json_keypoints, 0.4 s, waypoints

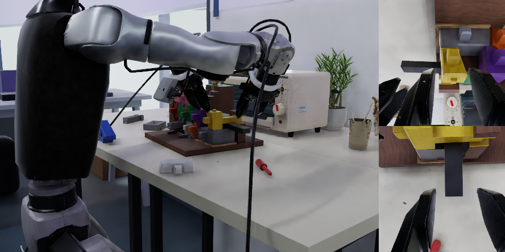R 369 -88 99, 6 58 -81, 99 -11 0, 40. L 301 -6 109, 51 -2 -86, 6 100 1, 33. Camera -232 -733 236, 55 81 -19, 83 -56 0
{"right": {"points": [361.0, -157.0, 196.6, 338.6, -84.4, 98.9, 398.7, -90.9, 99.1]}, "left": {"points": [239.7, -2.6, 212.2, 302.7, 21.0, 109.4, 299.4, -32.1, 108.9]}}

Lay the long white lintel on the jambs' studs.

{"right": {"points": [361.1, -157.1, 197.2, 338.6, -84.0, 99.8, 399.1, -90.4, 100.1]}, "left": {"points": [233.8, -1.2, 219.3, 294.6, 22.9, 115.2, 291.8, -30.3, 114.8]}}
